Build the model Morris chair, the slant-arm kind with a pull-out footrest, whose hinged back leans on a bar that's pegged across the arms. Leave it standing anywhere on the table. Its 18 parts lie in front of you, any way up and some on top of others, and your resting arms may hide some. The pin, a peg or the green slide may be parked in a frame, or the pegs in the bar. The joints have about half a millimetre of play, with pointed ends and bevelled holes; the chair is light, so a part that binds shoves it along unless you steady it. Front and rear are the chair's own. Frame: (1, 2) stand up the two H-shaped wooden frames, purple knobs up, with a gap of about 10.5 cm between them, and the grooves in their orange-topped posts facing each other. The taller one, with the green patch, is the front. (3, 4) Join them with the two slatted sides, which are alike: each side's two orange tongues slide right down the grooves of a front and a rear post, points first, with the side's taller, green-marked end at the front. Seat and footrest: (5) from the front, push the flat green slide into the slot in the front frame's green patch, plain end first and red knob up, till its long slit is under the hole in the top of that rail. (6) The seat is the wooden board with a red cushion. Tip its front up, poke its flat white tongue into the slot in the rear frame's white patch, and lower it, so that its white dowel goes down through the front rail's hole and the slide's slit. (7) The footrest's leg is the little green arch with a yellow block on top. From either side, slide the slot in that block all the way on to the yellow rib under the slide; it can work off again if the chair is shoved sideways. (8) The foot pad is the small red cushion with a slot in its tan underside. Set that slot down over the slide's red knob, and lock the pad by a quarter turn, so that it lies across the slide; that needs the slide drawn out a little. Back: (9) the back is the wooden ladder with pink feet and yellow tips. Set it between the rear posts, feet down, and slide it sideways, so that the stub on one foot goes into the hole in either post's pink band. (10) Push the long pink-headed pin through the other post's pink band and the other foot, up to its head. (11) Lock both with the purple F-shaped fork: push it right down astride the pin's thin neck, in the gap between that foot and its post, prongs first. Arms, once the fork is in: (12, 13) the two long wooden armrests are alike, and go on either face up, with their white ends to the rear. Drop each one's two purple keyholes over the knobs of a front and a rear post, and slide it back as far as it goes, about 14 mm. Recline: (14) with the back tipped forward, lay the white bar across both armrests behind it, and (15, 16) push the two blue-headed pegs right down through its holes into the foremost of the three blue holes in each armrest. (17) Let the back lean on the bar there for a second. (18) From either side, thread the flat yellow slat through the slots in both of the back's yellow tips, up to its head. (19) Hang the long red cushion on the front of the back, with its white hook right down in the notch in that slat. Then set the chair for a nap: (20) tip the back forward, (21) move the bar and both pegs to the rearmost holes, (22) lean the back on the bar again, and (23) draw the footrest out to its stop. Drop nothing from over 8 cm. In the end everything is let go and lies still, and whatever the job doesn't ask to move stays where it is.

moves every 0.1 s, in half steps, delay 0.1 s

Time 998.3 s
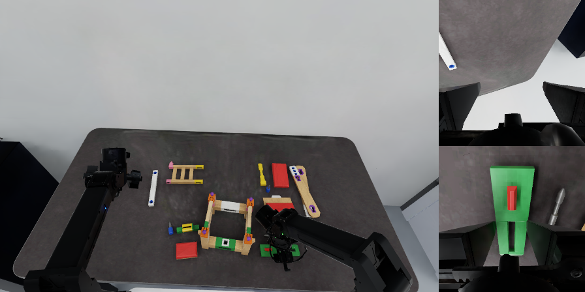C549 R561721314518598497497504600040 L412672362454572553412456483086

R498502501500498500461
R501482493500496500490 L530488499497514497500
R504462488502492499490 L557474496494528496500
R507460484500494500490 L557474496494528496500
R515476463501484497490 L556484494492528497500
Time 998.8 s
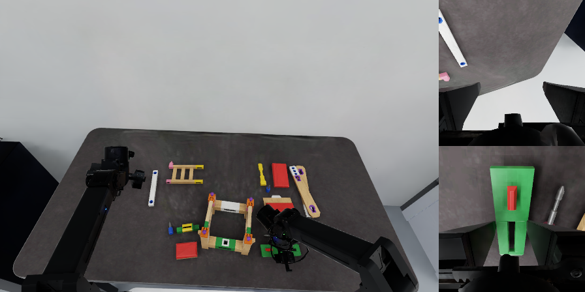C549 R561717313517598498494503600040 L418669362460573556410457492086

R523488439501472497490 L563494491490532496500
R521490446501474497490 L555496493491528495500
R518490449501470497490 L560498493491530495500
R517490441503464497490 L571500493491534495500
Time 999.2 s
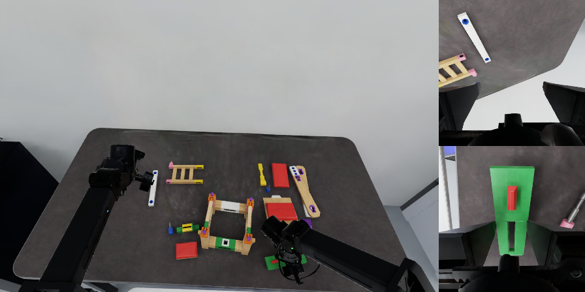C549 R564715304517599501480503598040 L429667361472577558409459510086

R514492455501474497490 L556500494494528496500
R509492459501474497490 L555502493494528496500
R504492453503466497490 L566504492491532495500
R504492462503474497490 L555502493491526495500
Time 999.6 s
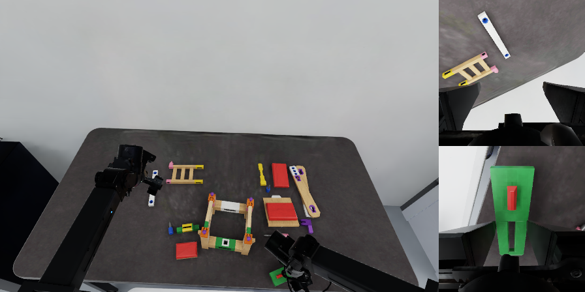C549 R565714294517598505461502592040 L440667359485579559412462529086

R498492468503474497490 L555506493491528495500
R489490468505468496490 L566510492491534495500
R491492473503476497490 L556510494493528494500
R482494482503476497490 L557510492492528497500
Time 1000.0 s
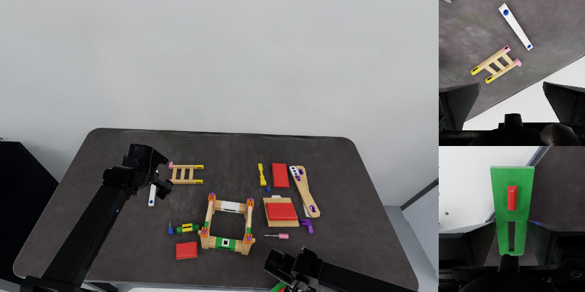C549 R563712287516598509443502582040 L451668358499583556418467547086

R469494482505470496490 L568512492491534495500
R473492487504476498490 L557512492491528495500
R462492496504476500490 L557514492491528495500
R445492499506468500490 L565516491491534495500
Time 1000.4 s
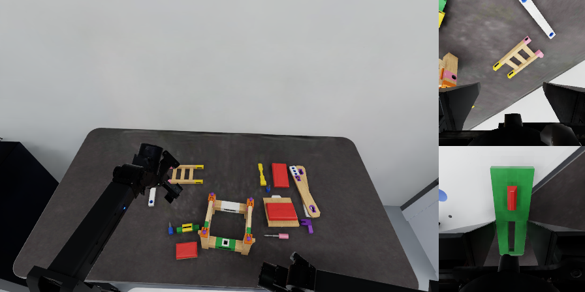C549 R557712283516598512430503572040 L462670357510585552427471562086

R453494502504474500490 L556514490493528494500
R449496508504476500490 L552514490493526494500
R438496512506472498490 L557516492494528496500
R434496514506472500490 L559520491491530495500
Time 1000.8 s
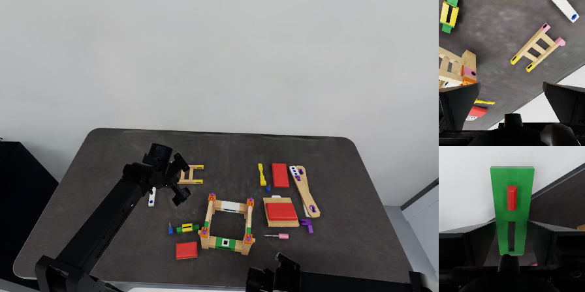C549 R547711283515598515419503558040 L472673356521587546438475575086

R434498518504474500490 L557518492491528495468
R431498522506472500490 L557518492493528494468
R423498523506472500490 L558522489491530495481
R451498518504480500490 L538514493494520496500
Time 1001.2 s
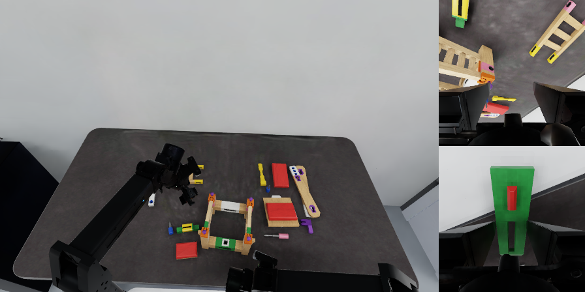C549 R533712285513597519410503544040 L482677354530588537452481586057

R453500517504482500490 L538514493496520495492
R441500520506478498490 L548518491494524496492
R426502526506476500490 L560524488491530495495
R450500520504484500490 L539516490494520496500
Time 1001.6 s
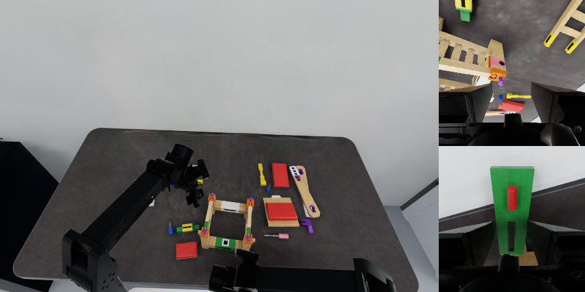C549 R522712288511597521405504532040 L490680354536588530464484592049

R452504520504484500490 L539518490494520496500
R441508524506480500490 L548522491493524494500
R427512528506476500490 L557530487491530493500
R451506522506484500490 L539518490494520496500
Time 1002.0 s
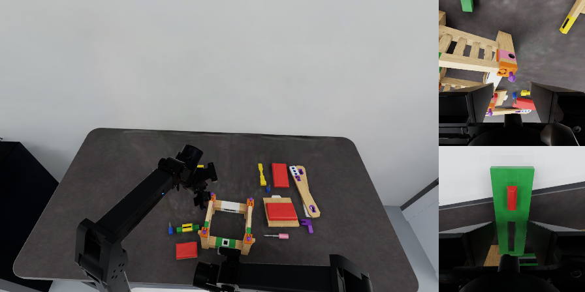C549 R511714290508597523402504520040 L498684352542588521477488596048

R481500512504492500490 L544522491494522496500
R499496507 L558532489491530495500
R499496507 L557538485489530494500
R499496507 L551542483491528495500
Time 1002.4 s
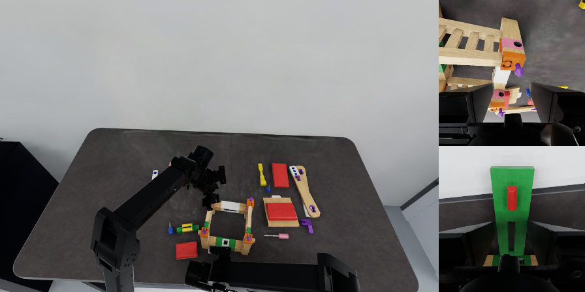C549 R506715292507597524401504515040 L507689352546588512491491599048

R499496507 L552544485491528495500
R499496507 L555548486491528495500
R499496507 L537532489493520494500
R500498504 L529528490494512496500
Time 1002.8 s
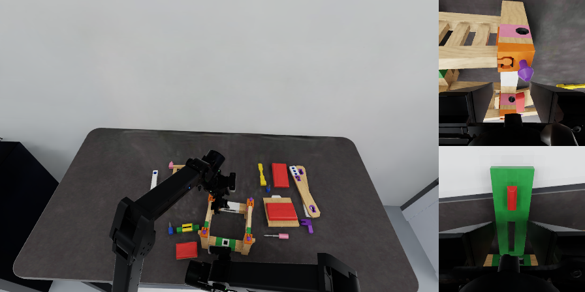C549 R506715292507597524401503515040 L516698350548588500507496600048

L525528492497508497500
L524532490495508498500
L520526490495506498500
L516524491495504498500
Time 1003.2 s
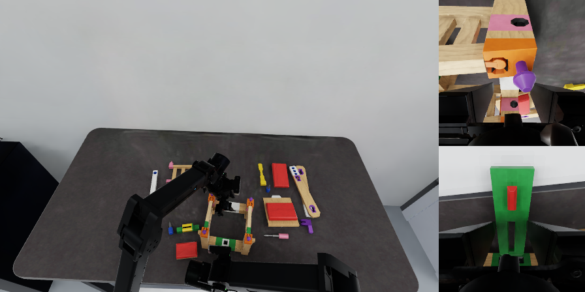C549 R506715292507597525401503515040 L520702350549587497512496599048

L514518492
L511520491
L511520489
L510522487
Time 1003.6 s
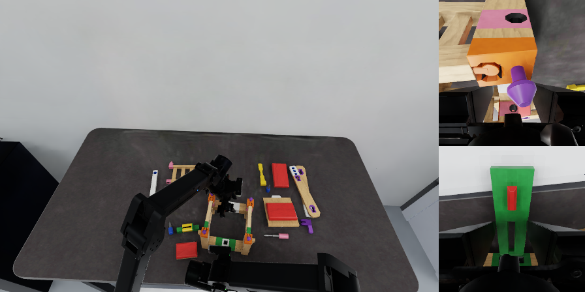C549 R506715292507596525401503515040 L522705350550587497513495599048

L508522488
L507518491
L503514490
L503510490
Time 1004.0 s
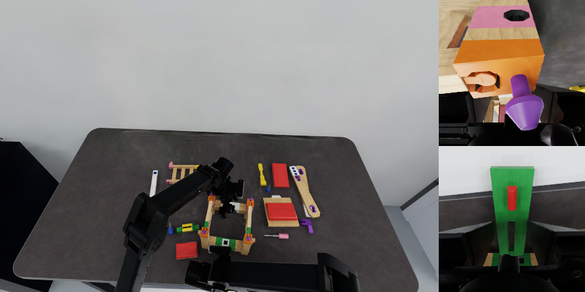C549 R506715292507596525401503515040 L523707350550587497514495599048

L501508491
L501508491
L501508491
L501508491
L501508491
L501506491
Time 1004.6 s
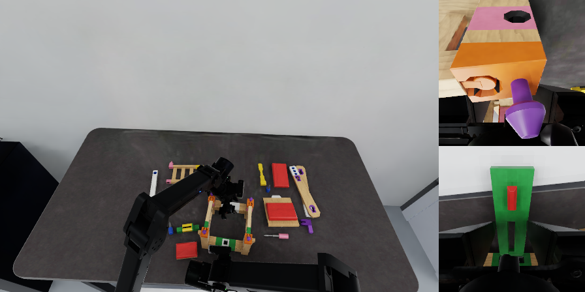C549 R506715292507596525401503515040 L523708349550587497514496599048

L501504493
L500502494
L500502496
L498502496
L498502496
L500502496
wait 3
R502500506 L499502498500500500460
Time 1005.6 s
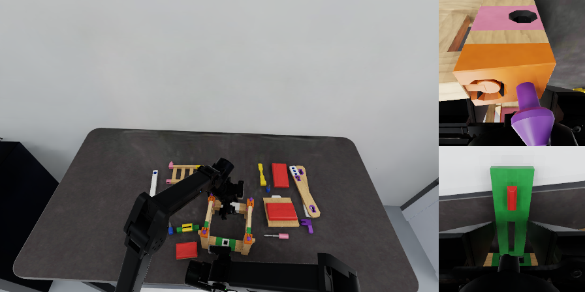C549 R506715292507596525401503515040 L523708349550586495514497599048

R503500512 L499500498500500500460
R503500514502498499490 L500498500500500500466
R503500514 L500498500500500500471
R502500514 L500498500500500500471
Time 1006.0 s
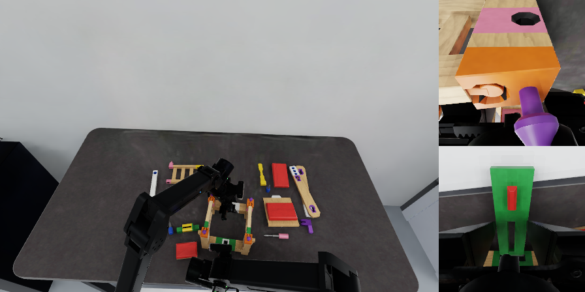C549 R507715294507596526401504515040 L523708348550587495514498599030

R502500514 L500498500500500500471
R502500514
R500500515
R501500513
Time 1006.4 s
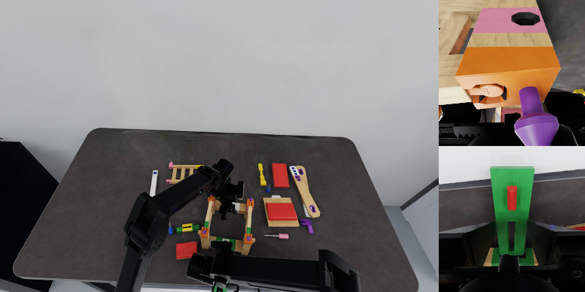C549 R508715296508596526401504515040 L523708348550587495514498599030

R501500513
R501502513
R501502513
R502502516497500499490
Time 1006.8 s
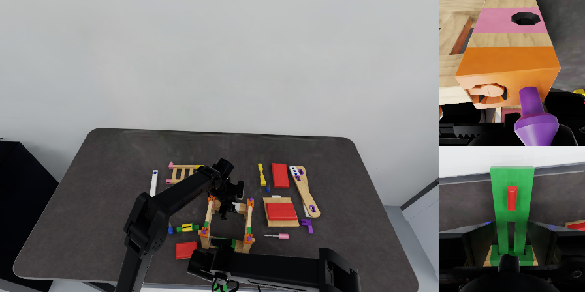C549 R508714298507596526401503514040 L523708348550587495514498599030

R502502521
R501504513
R499504509
R500504511
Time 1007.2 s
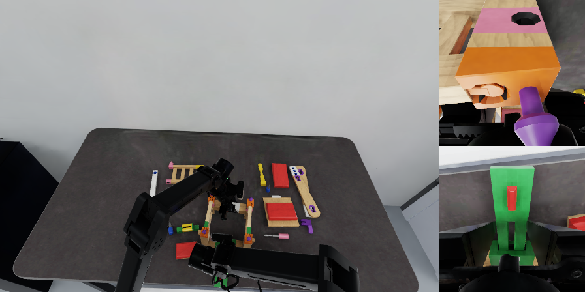C549 R508714301507596526401503515040 L523708348550587495514498599030

R502504510
R502504510
R500504511
R500504511
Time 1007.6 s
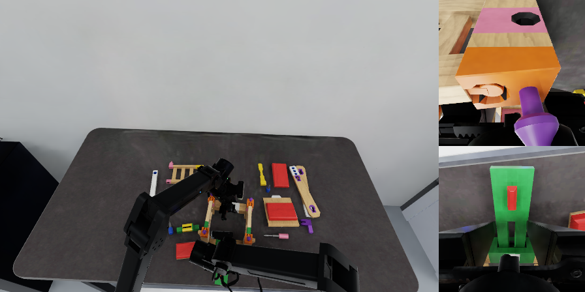C549 R508714303507596526401504515040 L523708348550587495514498599030

R500504511
R500504511
R500504511
R500504511
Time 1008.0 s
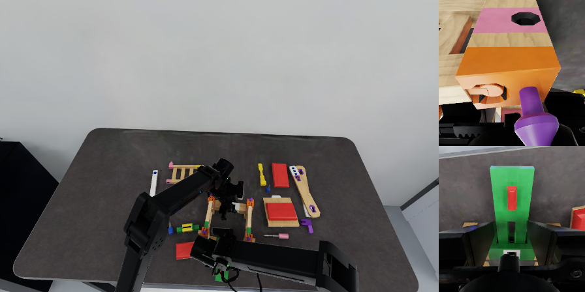C549 R509714306508596526401504515040 L523708348550587495514498599030

R501504513
R500504511
R500504504
R497504499
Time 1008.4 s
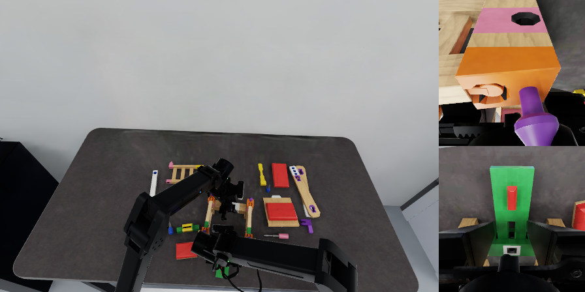C549 R509714308508596526401504515040 L523708348550587495514498599030

R498502501498500501514
R502502504500500500514
R501502502500500500512
hold
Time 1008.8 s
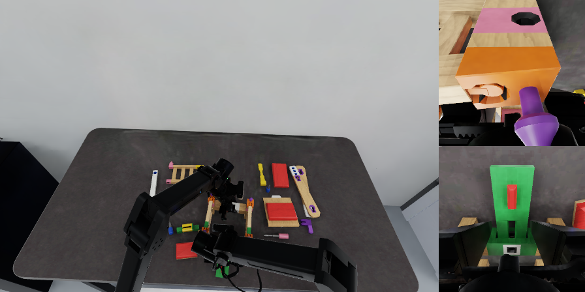C549 R509714308508596526401504515051 L523708348550587495514498599030

hold
hold
R501482493 L500500500500500500518
R503462486499502498500 L500500500500500500518
R504468490 L496480500500502500515
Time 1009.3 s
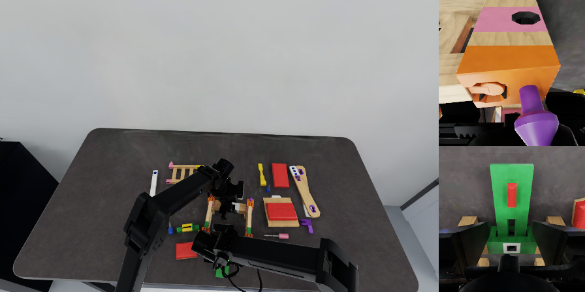C549 R509712308507596526401503515052 L523708348550586495514498599038

R504488494 L487464499
R503500497 L485454500500502500500
R502500499 L483456501
R539478489494514502500 L458448502503492501500
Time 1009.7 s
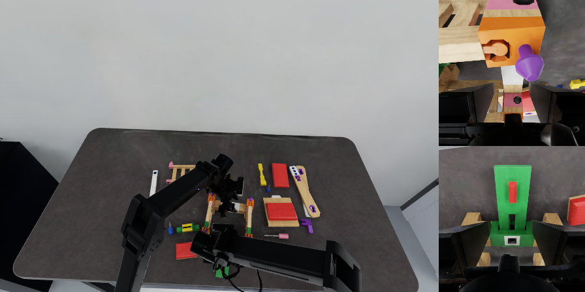C549 R509709307507596526401504515052 L523701348551586494515498599046

R576454475490526506500 L432432508505482502500
R586452471486530508500 L421440513508476503500
R577470473485528506500 L422464510507476506500
R573482472484528504500 L427480506505478507500
